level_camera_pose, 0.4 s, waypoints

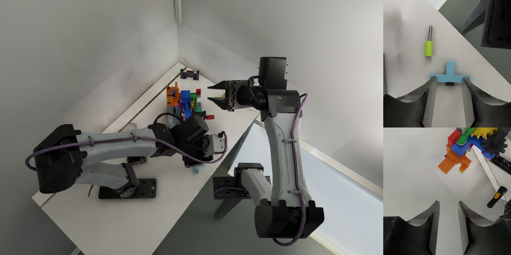R 70 557 412, -56 61 56, -1 68 -74, 26. L 37 775 285, 60 80 7, 8 2 -100, 35. Camera 837, 1 88 47, 100 -1 0
R517639353444561556499568426026 L509694321560580507508502400035

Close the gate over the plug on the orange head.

L510697321558581507509502400036
